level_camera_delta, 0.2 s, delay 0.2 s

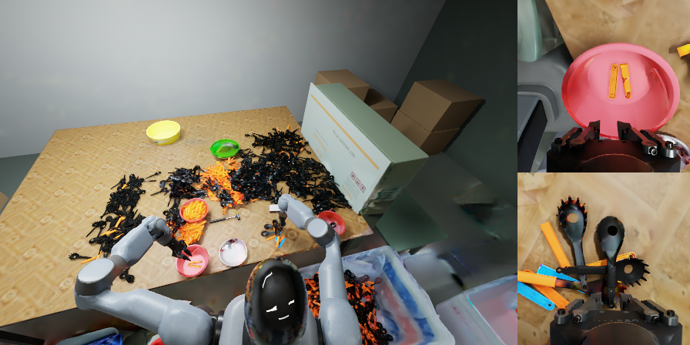R 190 1279 758, 1 100 10, 0 -10 100, 24. L -334 1183 494, 47 88 -13, 11 9 99, 23. Camera 1310, 2 71 70, 100 -3 0

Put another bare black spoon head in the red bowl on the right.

R499500501500501501497 L500500500500500500501
